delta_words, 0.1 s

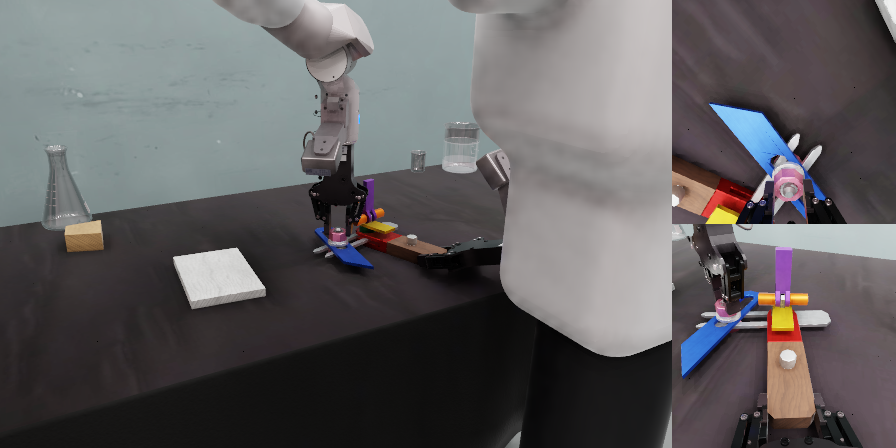R 153 353 839, -66 34 67, 71 0 71, 42. L 4 325 881, -1 100 1, -98 -1 18, 28. Camera 366, 0 34 94, 100 0 0

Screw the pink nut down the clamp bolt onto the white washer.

R close 42 L right 3 down 1 near 3 cw 12 tipright 1 close 28
